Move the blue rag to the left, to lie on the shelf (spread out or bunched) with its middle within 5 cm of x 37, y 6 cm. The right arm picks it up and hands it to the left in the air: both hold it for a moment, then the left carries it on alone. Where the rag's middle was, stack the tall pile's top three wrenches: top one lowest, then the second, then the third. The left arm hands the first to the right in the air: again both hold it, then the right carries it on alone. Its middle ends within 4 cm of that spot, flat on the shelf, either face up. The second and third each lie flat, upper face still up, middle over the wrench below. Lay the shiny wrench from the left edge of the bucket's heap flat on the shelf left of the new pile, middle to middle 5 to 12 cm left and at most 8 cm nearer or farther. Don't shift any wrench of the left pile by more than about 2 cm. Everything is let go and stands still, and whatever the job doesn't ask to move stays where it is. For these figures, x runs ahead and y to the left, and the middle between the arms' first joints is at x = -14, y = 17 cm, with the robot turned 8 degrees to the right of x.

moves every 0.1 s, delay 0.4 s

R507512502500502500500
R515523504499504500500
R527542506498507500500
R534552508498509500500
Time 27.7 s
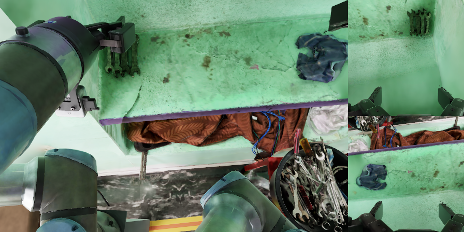C568 R573582325501587549400499504087 L464581328504554584400500505087

R539562509498510500500
R540563509498510500500
R540564509497510501500
R540563510497511501500
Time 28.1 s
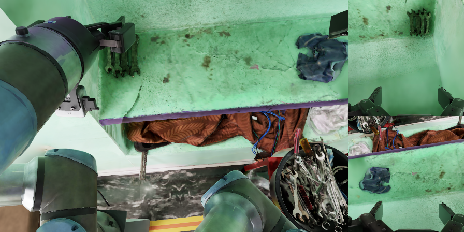C568 R578589326503588548400499508087 L464581328504554584400500505087

R540563514497512501500
R540562517497512501500
R539560525496512501500
R538558531495512502500
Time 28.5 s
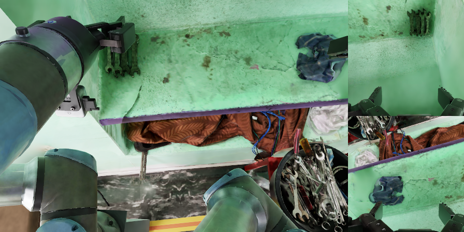C568 R594614330510589545402500522087 L464581328504554584400500505087

R535552542493513503500
R534547548493514503500
R530538557492514504500
R527535560492514504500
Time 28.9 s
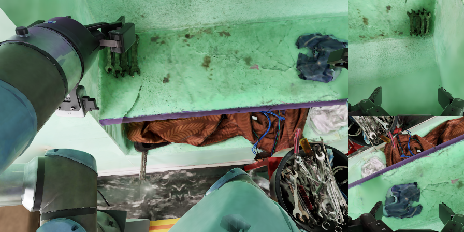C568 R607634336515590540406500535087 L464581328504554584400500505087

R525530562492513505500
R522530560493513505500
R519523550495511505500
R514519540496509504500
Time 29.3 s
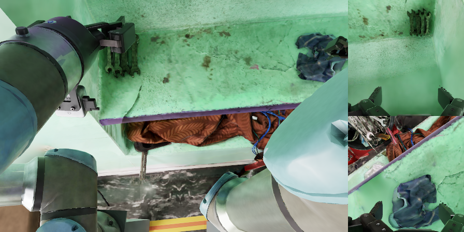C568 R620653355517595528415500552087 L464581328504554584400500505087

R508510520497504502500
R503505509
hold
hold
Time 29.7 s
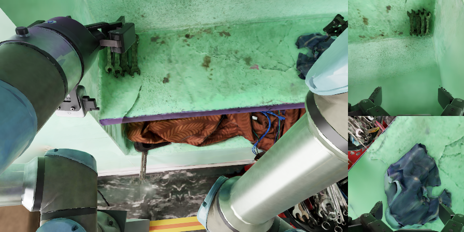C568 R628662375515597517423500564087 L464581328504554584400500505087

hold
R498510498496500504500
R497520494492500507500
R495536491488500511500
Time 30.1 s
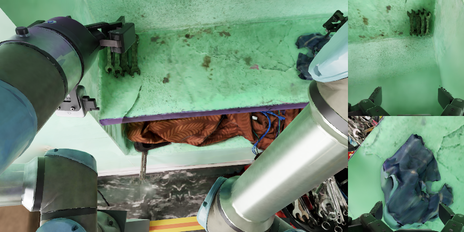C568 R629664379514598515425500566087 L464581328504554584400500505087

R496545490488499511500
R497546494492499508500
R499540497497500503500
R500520500500500500482
R500505499500500500482
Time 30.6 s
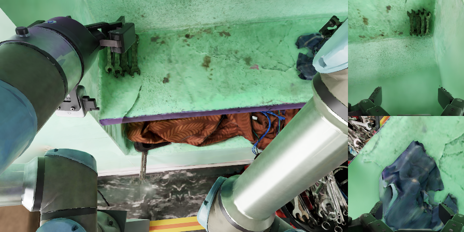C568 R628673377505600505425500566087 L464581328504554584400500505087

R499496498499500501463
R499496498499500501474
R499499498499500501460
R499499497499500501460
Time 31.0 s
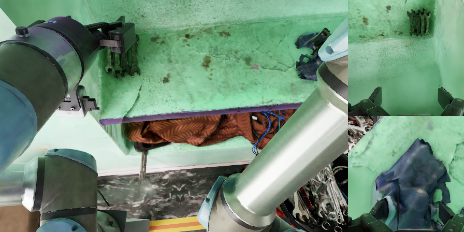C568 R628684376501600501425500566082 L464581328504554584400500505087

R499502497499500501460
R497501496499501501460
R497501496499501500461
R497500496499500500461
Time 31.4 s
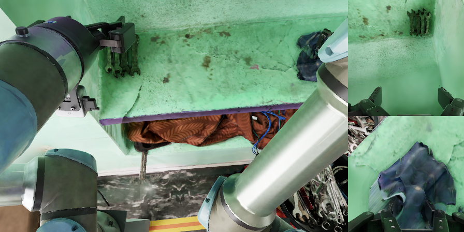C568 R628681377501600501424500565046 L464581328504554584400500505087

R499499498499500500461
R499500499
hold
hold
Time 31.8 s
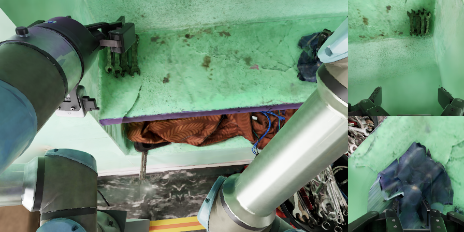C568 R627681376500600500425500566039 L464581328504554584400500505087

hold
R500486499 L512509500497501498500
R500471499 L524519501495502495500
R497450500502495499490 L543534501491504491500
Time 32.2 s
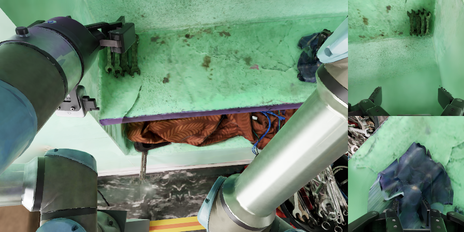C568 R627681376500600500425500566039 L464581328504554584400500505087

R493441501504490498490 L553542501490505488500
R481454500508475495490 L562548501489505485500
R473472499511464493490 L563550502489504484500
R466488498514456494490 L565549504489504482500
R466489498515457496490 L564548506490503481500
